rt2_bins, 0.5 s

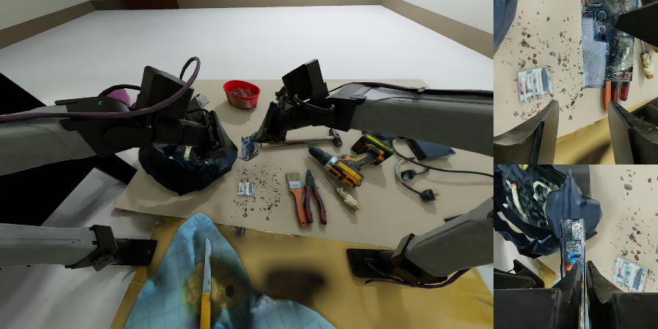R 331 -15 170, 39 65 -66, 5 -73 -69, 4. L 265 68 190, 48 -57 -67, 0 -76 65, 42. Camera 15 -2 510, 53 4 -85, 4 -100 -2

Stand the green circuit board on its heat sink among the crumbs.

0 129 134 118 85 128 125 255 118 168 142 173 130 128 131
